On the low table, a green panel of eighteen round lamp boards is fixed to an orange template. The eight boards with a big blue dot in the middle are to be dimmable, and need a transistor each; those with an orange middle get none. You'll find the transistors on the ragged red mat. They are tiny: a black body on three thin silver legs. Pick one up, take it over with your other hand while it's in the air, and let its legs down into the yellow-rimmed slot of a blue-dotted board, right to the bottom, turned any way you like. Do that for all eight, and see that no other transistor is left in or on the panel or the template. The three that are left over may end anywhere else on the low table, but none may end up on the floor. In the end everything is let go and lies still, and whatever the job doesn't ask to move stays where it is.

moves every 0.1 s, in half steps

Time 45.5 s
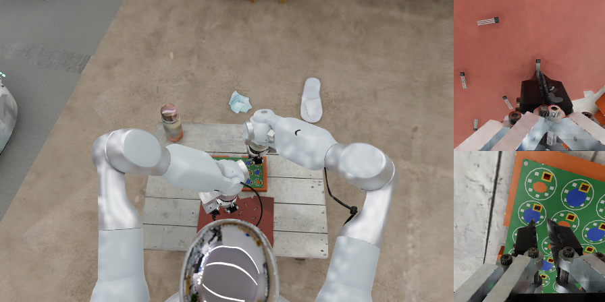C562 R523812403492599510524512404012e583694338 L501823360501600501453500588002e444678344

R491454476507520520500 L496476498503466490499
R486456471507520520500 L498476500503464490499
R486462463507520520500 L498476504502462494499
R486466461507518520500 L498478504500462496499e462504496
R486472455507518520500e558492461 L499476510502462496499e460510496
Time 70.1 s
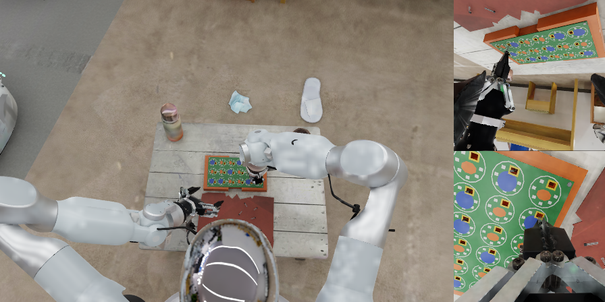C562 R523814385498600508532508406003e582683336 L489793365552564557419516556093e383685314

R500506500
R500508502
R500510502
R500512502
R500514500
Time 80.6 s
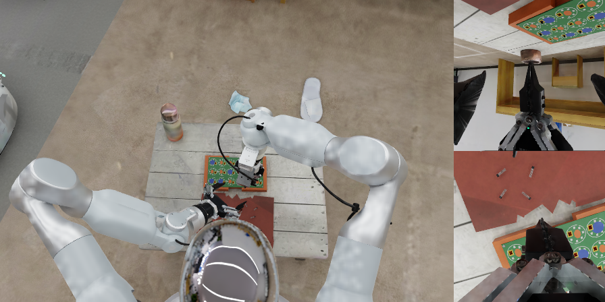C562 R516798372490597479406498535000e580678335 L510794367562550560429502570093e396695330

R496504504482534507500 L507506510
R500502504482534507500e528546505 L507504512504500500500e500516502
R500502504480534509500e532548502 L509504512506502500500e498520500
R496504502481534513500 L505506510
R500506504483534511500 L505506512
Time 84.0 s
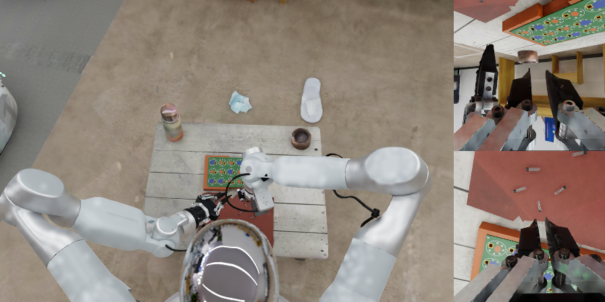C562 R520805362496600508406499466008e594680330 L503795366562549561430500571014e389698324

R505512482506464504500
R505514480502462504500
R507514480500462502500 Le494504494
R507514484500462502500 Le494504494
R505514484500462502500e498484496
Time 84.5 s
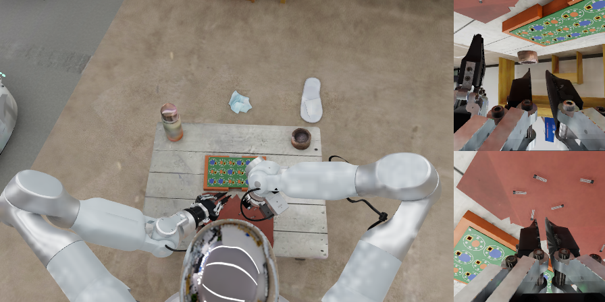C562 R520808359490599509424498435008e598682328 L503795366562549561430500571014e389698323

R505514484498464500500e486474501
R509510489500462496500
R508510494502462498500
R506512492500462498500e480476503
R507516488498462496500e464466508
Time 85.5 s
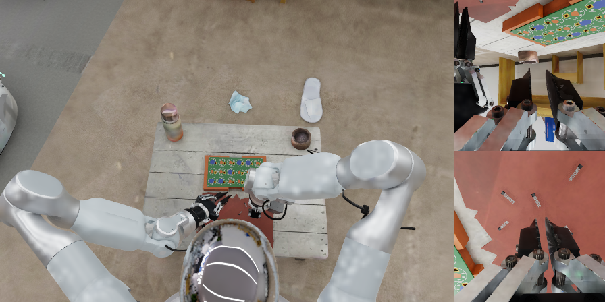C562 R521815354490599501482500402008e584671331 L503795366562549561430500571014e389698323

R510512501501462490500
R504512502502462492500
R504512500499462490500
R504512502499462490500
R504512502502466492500
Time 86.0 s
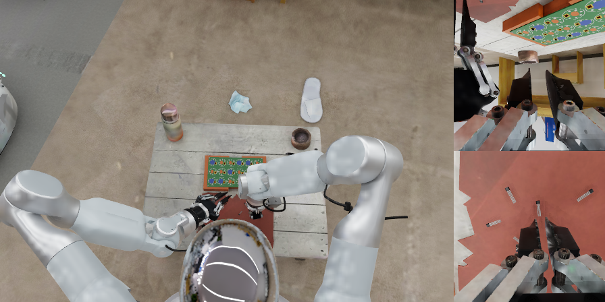C562 R522818354498600500520500402008e573669334 L503795366562549561430500571014e389698323

R504512502502472494500e496516508
R504512500500484496500e516526507
R498514498
R500512498
R502510500
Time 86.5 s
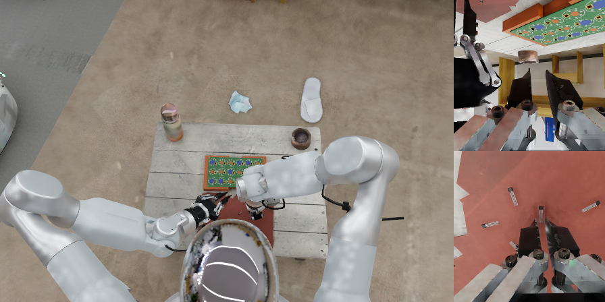C562 R523821354500600500530500405008e573673336 L503795366562549561430500571014e389698323

R502506500e516516503
Re516512501
hold
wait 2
R502504498
R502508498500502500500
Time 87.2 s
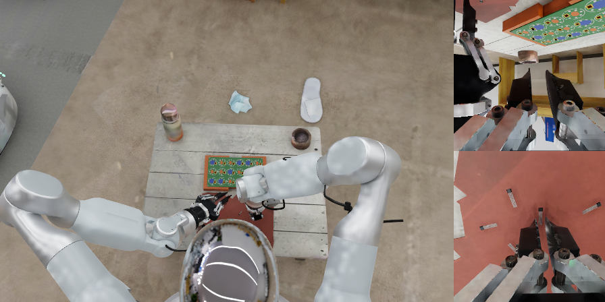C562 R523822354500600500530500405008e574674336 L503795366562549561430500571014e389698323

R502508500500502500492
R500504500500502500492
hold
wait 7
R500498500 L502498500
R500496500 L502496500
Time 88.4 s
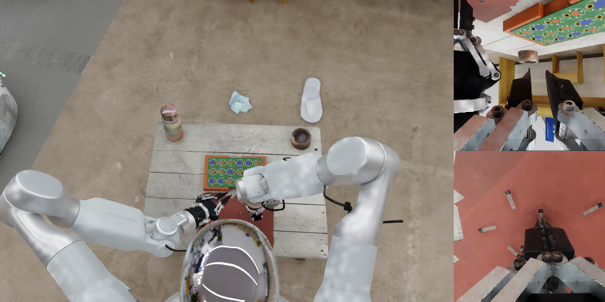C562 R523823354501600500529500404002e575675336 L503795366562549561430500571014e389698323

R500486502500512502499 L504496500
R500476504500524504499 L504496500
R499470510500534508499 L504496500
R497470512500538508499 L504496500
R497474516502538508499 L504496502
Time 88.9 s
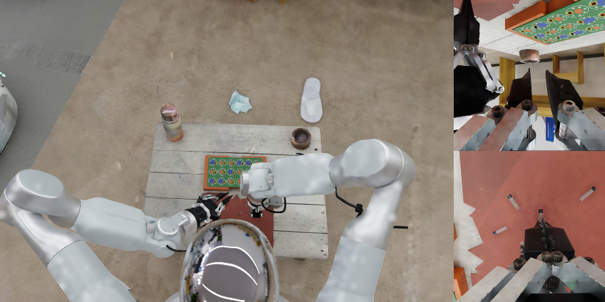C562 R523818355497600500506500400002e582675334 L504794365562549561430500571014e389698324

R495476516503538510499e517482487 L504496502
R497478514501538510499e507476488 L504496502
R503476522502536506499 L506498502
R501476524502538506499 L506498502
R497478522500538506499e499480490 L504500502
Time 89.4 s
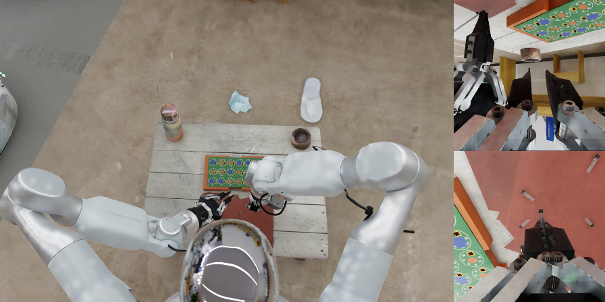C562 R522813360489599503467500406002e587673331 L506793365563548561430500572014e390698325

R495480520500538506499e486470493
R499478528502538504499 L502502502
R499478528502538504499 L502502504
R497478528502538504499e484476495 L502502504
R495478528500538502499e474470495 L502502506
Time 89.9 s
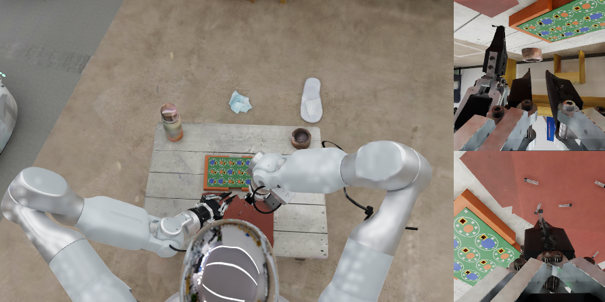C562 R521809364487599507435497424002e586669330 L507793365563549561430500572014e391698325

R500478532500536500499 L502504506
R498478530500538500499 L500504506
R495478528500538500499 L500504506
R491478526500536500499 L500502508
R491480526500538500499 L502502508
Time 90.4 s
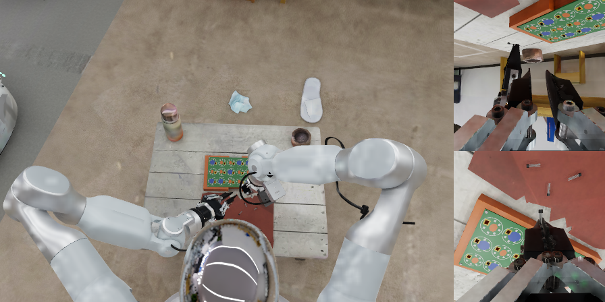C562 R520805370491599509413496452002e582666330 L508794366563549561430500572014e392699326

R491482523496538498499 L502504508
R493484518494536496499 L502504508
R491484519492534496499e492510508 L502504508
R491484515492536496499e501518510 L505502510
R486488509488536501499 L505504510
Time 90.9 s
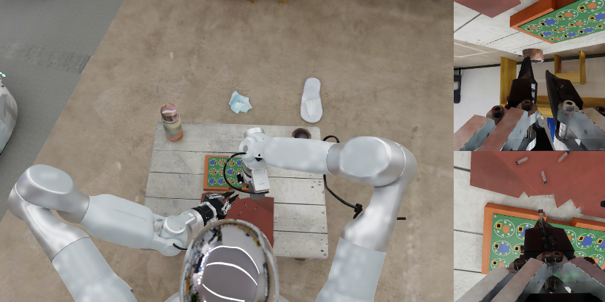C562 R519801372496600504402497481002e578666331 L509795366563549561430500572014e393700328

R486488507486534501499 L505504510
R488488507486536499499 L505504510
R488488505484534499499e509532514 L505502510
R492494504484534501499e523546515 L503502510
R488500505482536505499 L503504510
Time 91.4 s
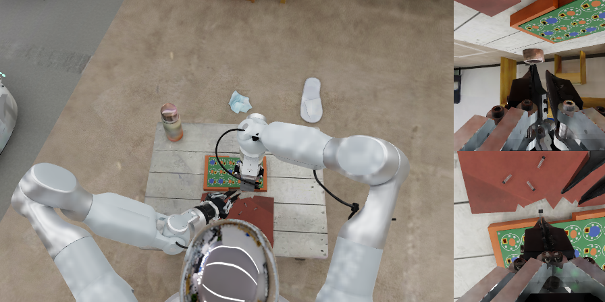C562 R517799372495599488401497517002e578673334 L511795368563549561430500572014e395700329

R494502502482534503499 L505504510
R496500506482534503499e519542509 L505504510
R496500506482534505499e526548509 L505504510
R492502504482536509499 L503504510
R496502504482534509499 L503504510
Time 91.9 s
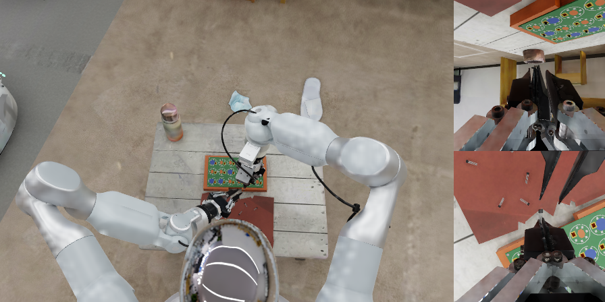C562 R515799371485595474411499546002e582682336 L512796369563549561430500572014e396701330

R498502504482534509499 L503504510
R498502506483534511499 L502504508
R500502504483532513499e534540496 L502504508
R502502506485528511499e534534494 L500504508
R500502504489526511499 L501504510
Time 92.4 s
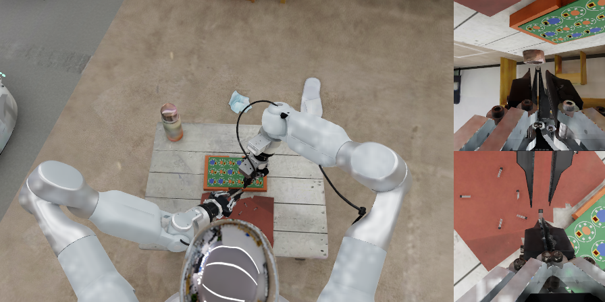C562 R515799372468588466427500569002e588689335 L513797370563549561430500572014e397702331

R500500504494514506499 L500504508
L500502506
hold
hold
hold
hold
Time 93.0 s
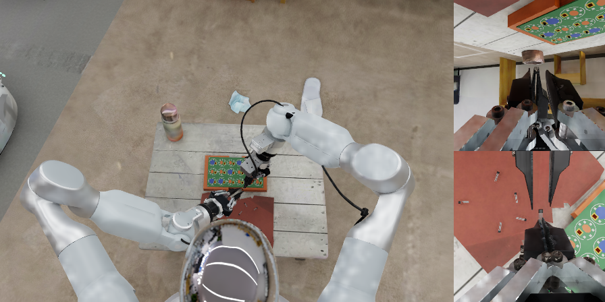C562 R515799372465587466430500571002e590690335 L513797370562549561430500571014e398702332

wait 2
L504502502
L506504504
L506504506
L504502506
L502500504500500500486
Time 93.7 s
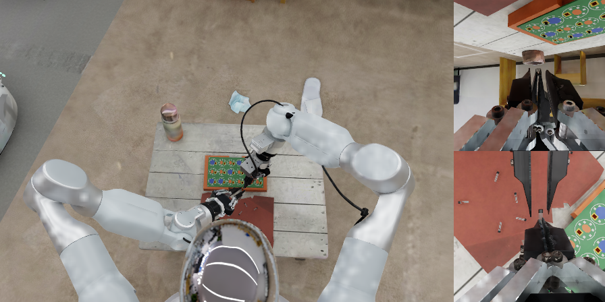C562 R515799372465587466430500571002e590690335 L515798371562549561430500571012e399702333

L500502502500500500486
L500502500500500500492
hold
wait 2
R500500500500500500514
R500500500500500500508 L502500498
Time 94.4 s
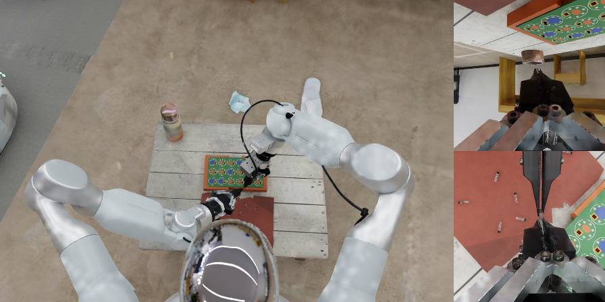C562 R515799372465587466430500571003e590690335 L515798372562548561430500571003e399703333

R510496499506490494505 L492494500499508510498
R520490499511480489500 L482488503497516518498
R521492483515472487500 L477486521499520522498
R524502469517470485500 L478494533497524526499
R520508455517468487500 L480498547499524528498
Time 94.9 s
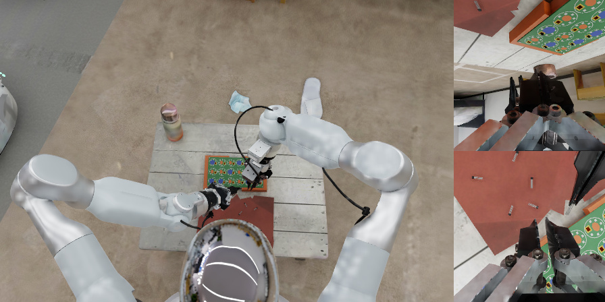C562 R520799369480594472417499556009e589684334 L512798373562563547446491583003e399690331

R518510455517466487500 L483496555501524528498
R518512455517466489500 L485504551500524530498
R516514455518466491500 L485504553500522530499
R516516453518466493500 L489506551499524528498e545466516
R514518455518466493500 L489508551499524528498e549472517
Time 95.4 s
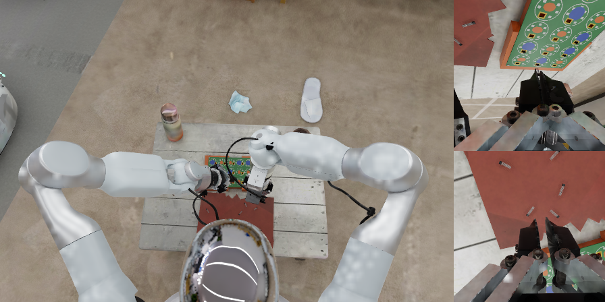C562 R524803360495599486404499528009e590677331 L509801382553579531471483594003e410678334

R514518455516464495500 L491510551499522528498
R514520453516464495500e518500491 L493510550499524528498
R514522455514464497500e522506491 L490514547499524528498
R506522454510464499500 L488516545500524530498
R508522460510464499500 L490516535500524530498
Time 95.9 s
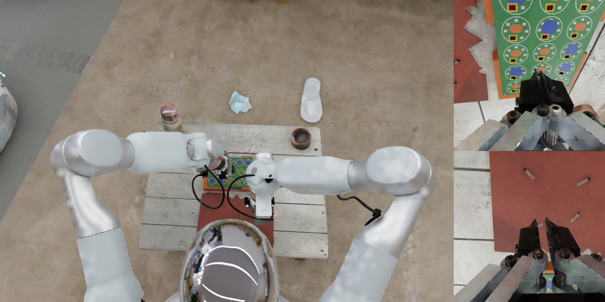C562 R526808352500600500400500495009e593676329 L508806390536592517499482598003e427674339

R508522464508462502500 L492514532499524528498e561504517
R508520470506462502500 L493514524499524528498e553512515
R509518474504462500500 L499514520499524528498
R507516478502462500500 L503510514497526528498
R505516480500462500500e518518497 L497510516500524530498e557520511
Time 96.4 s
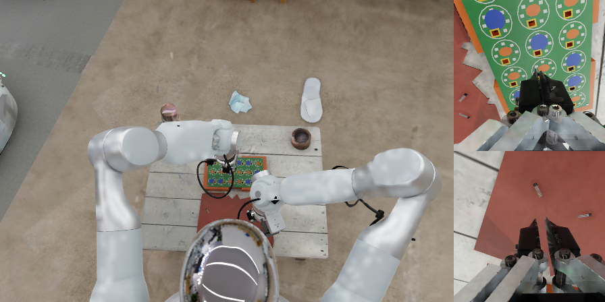C562 R527811347498600506407500464009e595676328 L507809393516598509525487596003e444674343

R507516484498462498500e512516499 L495510516501518524498e531528512
R501516484494462498500 L506510506499514516498
R503514488494462496500 L502510504498508508498
R506516492494464494500 L498512506e484530509
R504516494494470496500e465484514 L492512506e468534510
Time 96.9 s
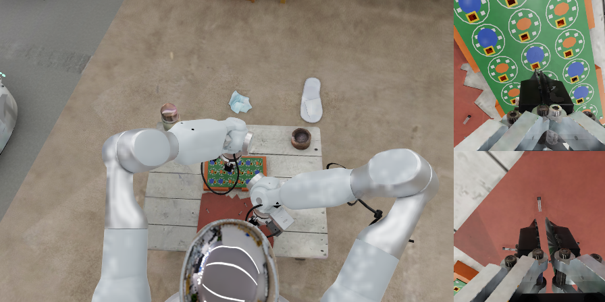C562 R528815344498600501427499432009e594679329 L505813395502600508537492593003e449681345

R502516496496476496500e455476514 L504508502
R508508504500488494500 L506500502
R506502502 L500498504
L498498504
L498498504
L498498504
L498498504
L498498504
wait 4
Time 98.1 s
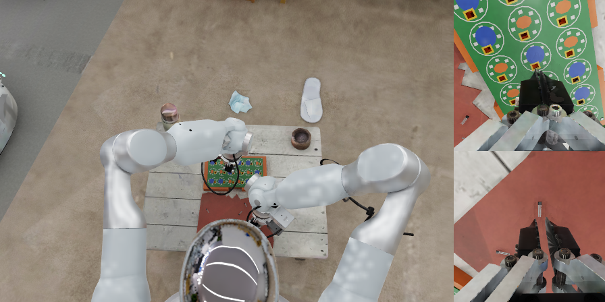C562 R528817344501600499432500426009e589676331 L506814395503600508537492593003e446683346

R500506500 L500500500
R500510500 L500500498
R498512500e472484507 L500502498
R498514500e464480508 L500504496e478520505
R502510504 L500506496e476526505
R502508504 L504508492
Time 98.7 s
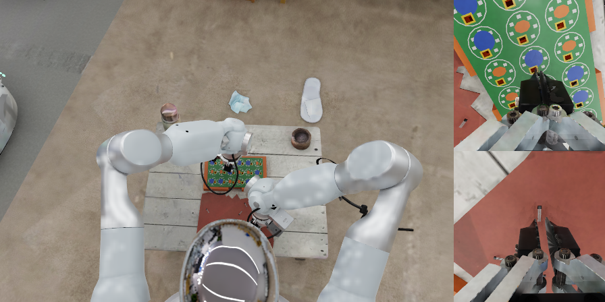C562 R528819344501600499433500426009e585674332 L505814395503600508536491593003e444686346

R498508502 L504506494
R498512500e482496505 L502506496
R498512500e480494505 L500510498e488520503
R502508502 L500512500e486526505
R498506504 L502514498
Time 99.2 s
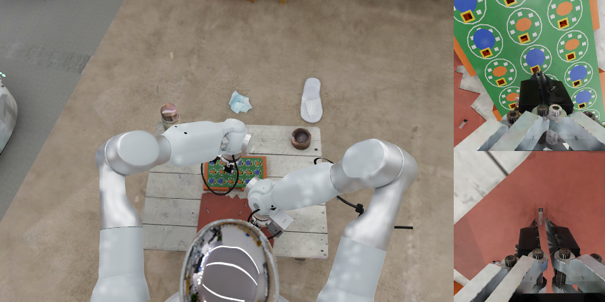C562 R529821344501600499433500426009e582674333 L506815395503600508536491593003e442689347

R500500500 L500500500
R500500500 L500500500
L500500498
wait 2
L500498498
L500494496
L500494494
L500498492
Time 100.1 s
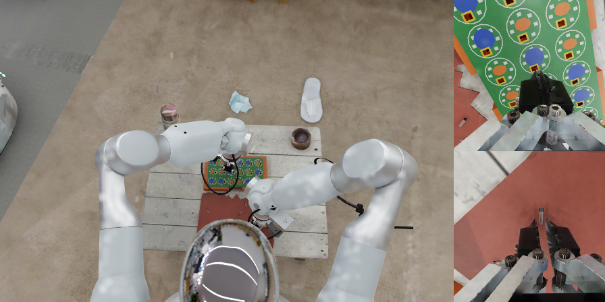C562 R529821344501600499433500426009e582674333 L506814395503600508537491593003e442689346

L500500494e490508501
L502500496e490510501
L504502496
L502502496
hold
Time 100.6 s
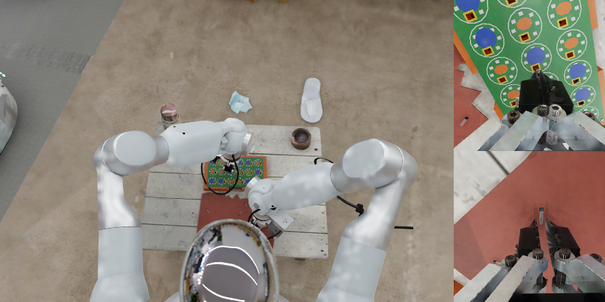C562 R529821344501600499433500426009e582674333 L506814395503600508537491593003e440690347

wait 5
R500502500 L502502498
R498502500 L502502498
R498504498 L502502498
R498504498
R498504498 L502502498
R500504500 L502502500e492512500
Le492512500
hold
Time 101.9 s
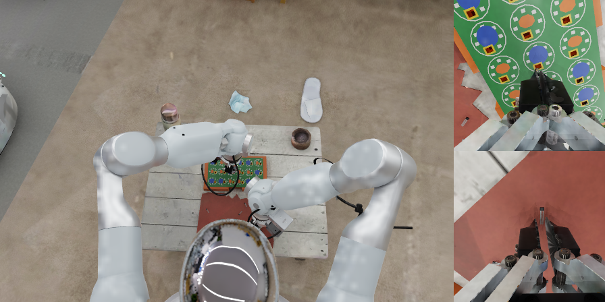C562 R528822344501600500432500426009e582674334 L506815394503600508537492593003e440691347

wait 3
L498500502
L498500504
L498500504
hold
hold
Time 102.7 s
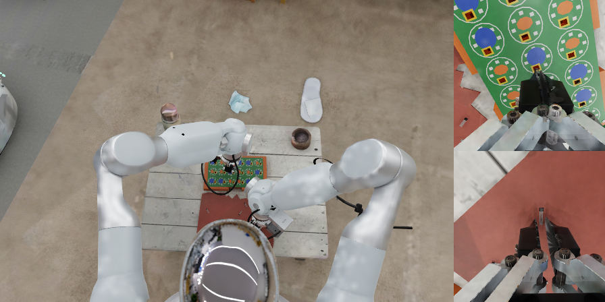C562 R528822344501600499432500426009e582675334 L506815395503600508536492593003e439692347

hold
L500504500
L500506500
L500508500
L502510500
L500500500
L500500500
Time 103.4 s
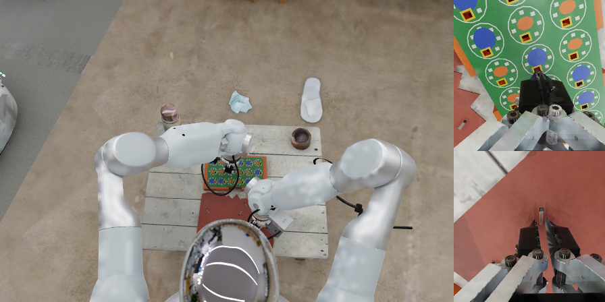C562 R528822344501600499432500426009e582675334 L506816395503600508536492593003e440692347

hold
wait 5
L500504500
L500508500
L500508500
L500508500
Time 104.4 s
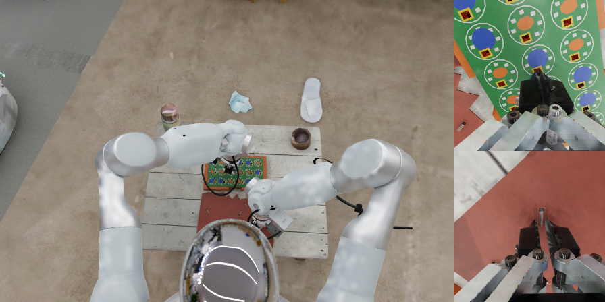C562 R528822344501600499432500426009e582675334 L506817395503600508537492593003e440693347

L500508500
L500510500e492516500
L500506500e492514500
hold
L500500500
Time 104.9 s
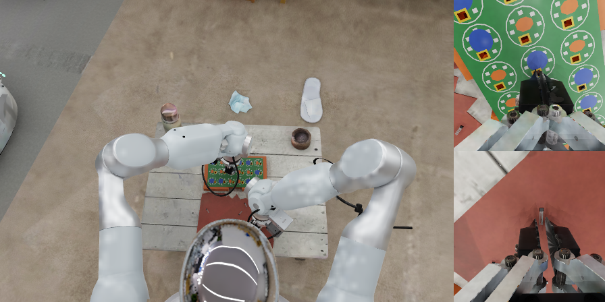C562 R528822344501600499432500426009e582675334 L506818395503600508537491593003e439695347

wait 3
R500504498 L500498500500500500514
R498508498 L500498500500500500511
R500506498500500500491 L500490500500500500509
R500504500500500500492 L498486496
R502502500 L500476496500494494500
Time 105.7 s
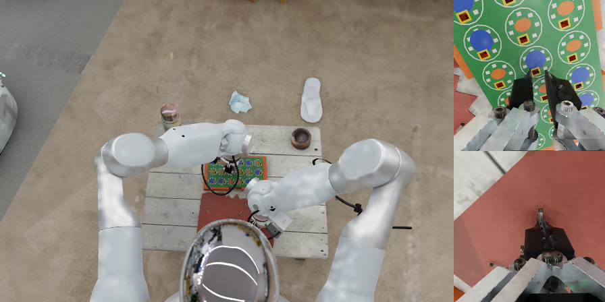C562 R528823344501600500433500426002e582675334 L506816395504600508536491593012e437694347

R500500500 L502470496501488488500
R500488504502512502500 L504464492503484480500
R498476506504524504500 L505460484503480476500
R495464516504532506499 L503462476503478474500
R491460526506536506499 L506462470503480474500
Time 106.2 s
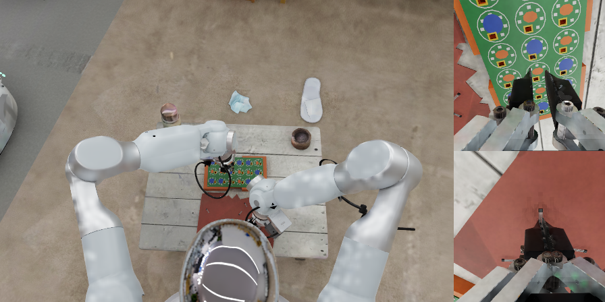C562 R528819346499600502420500440002e584673332 L505807394520597514516483597013e420694343

R492462536506538506499 L506468464501480474500e426496470
R490464537504538504499 L508470462503480474500e432494470
R490468543502538502499 L502472462503480476500
R488468547502538502499e512502497 L502476456501480474500
R489470549498538500499e510508499 L506478456503480474500
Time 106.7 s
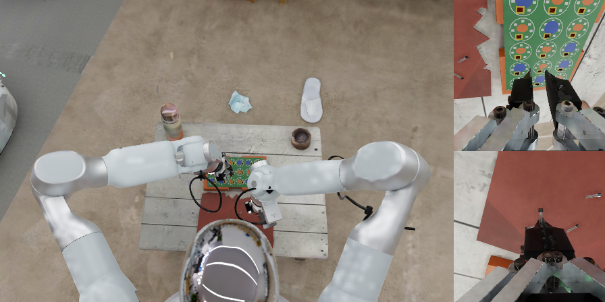C562 R526811354498600504404499472002e586670330 L506800386539589523491479597013e402697334

R484474545494540502499 L506480454503480474500e446502463
R484476547492538500499 L509480449501482474500e454494464
R486478547490536501499 L501484452501480478500
R484478545490536501499e495518510 L504490454501480476500
R486480543488536501499e499526512 L509490451503480474500
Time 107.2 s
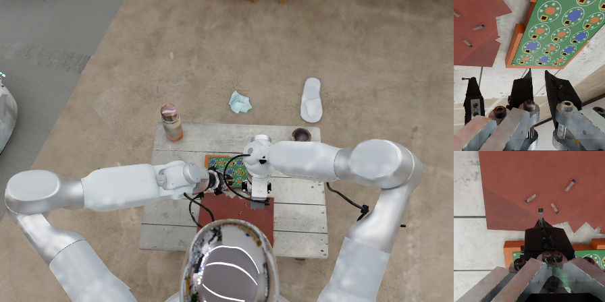C562 R523805364499600494400499507002e584673332 L506796377552578535468481593013e389702324

R482484535484536505499 L510492459503480474500e466524468
R484486535484536505499 L514494461501480474500e475524473
R486488529484534505499 L510500469501478476500
R485490523482532505499 L512504469501480476500
R485494517480532507499e511544509 L515502477501480476500
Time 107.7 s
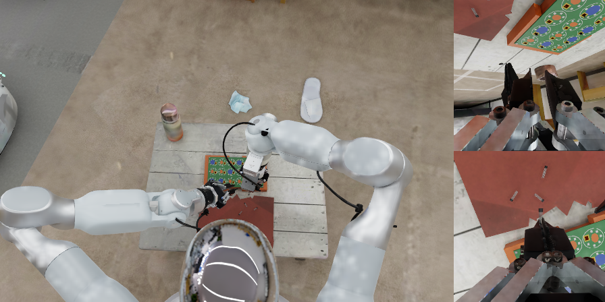C562 R520802370491597479407499537002e583678335 L509795372561563548446488583013e383711318

R485496517482532509499e517548509 L513502483501478476500
R483498511481534511499 L515504487501478476500
R487496511481534511499 L515506487501480476500
R489496511483532513499 L516508491501486482500
R491494511483532513499 L514510495499490488500
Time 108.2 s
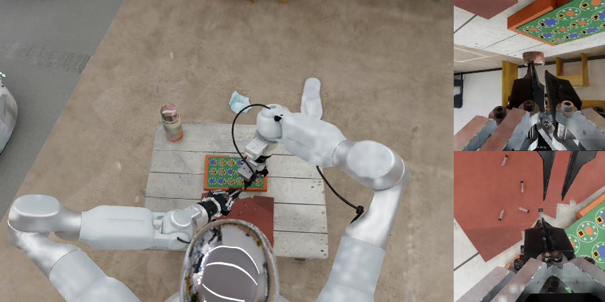C562 R516800372474591468422500562002e586687336 L512796370562550560431499572013e384720317

R492492506485526511499 L510506503500496494500
R494492504489520511499 L504504506
R496494500494512506499 L502500506
hold
hold
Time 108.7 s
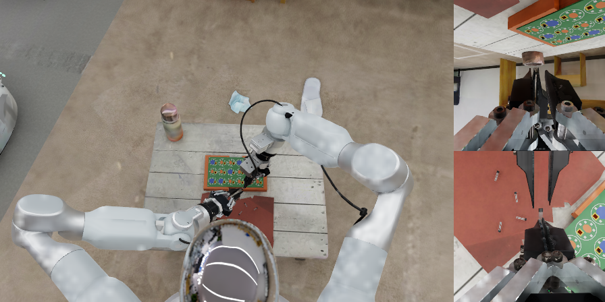C562 R515799372465587465430500572002e589690335 L513797370562549561430500572013e385722318

R496498500
R496498502
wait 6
L502500502
L504502506
L504502506
L502504506
L500504502500498500488
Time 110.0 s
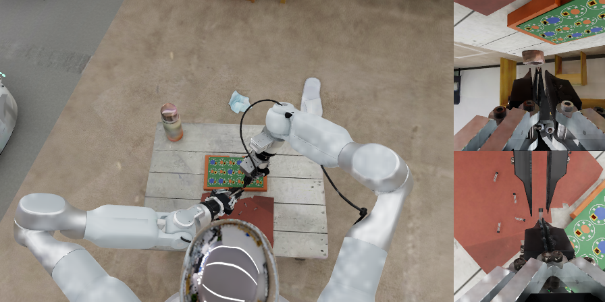C562 R514799372465587465430500572002e589690335 L514797372562549561430500572011e386722318

L500502502500498500488
L500502498500500500492
hold
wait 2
R500498500500500500514 L502500498
R502498500500500500508
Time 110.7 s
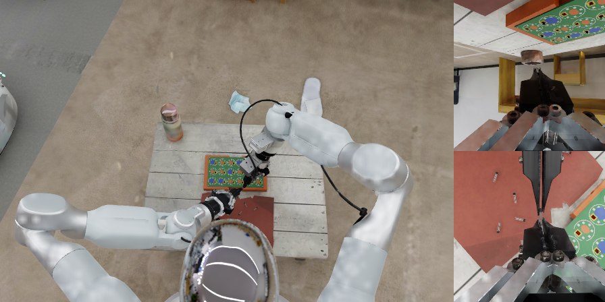C562 R514799372465587465430500572006e589690335 L514798372562549561430500571002e386722318

R508494502504498498506 L490496501498506506499
R514490501506498496500 L480492501497512514499
R510496493506498494500 L463490524497518522499
R505504486508498492500 L458494540495522528499
R501510478508496492500 L449498567498520530499
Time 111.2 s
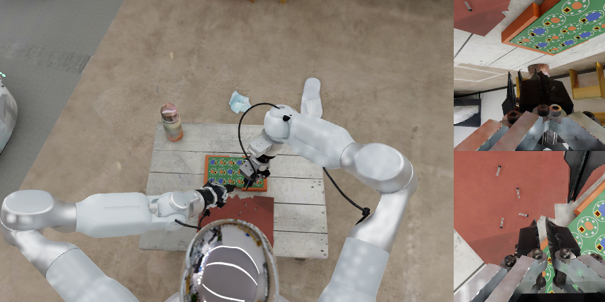C562 R516799371469590470429500571009e590687334 L508797375561562549443492582002e383712318

R499510476508496492500 L452502573497522528499
R501506486504498494500 L469502550499512516499
R499506486504496494500 L469504552499510518499
R499510486508496492500 L467516550495520526499
R497514480510496491500 L460512574498522530499e536468536
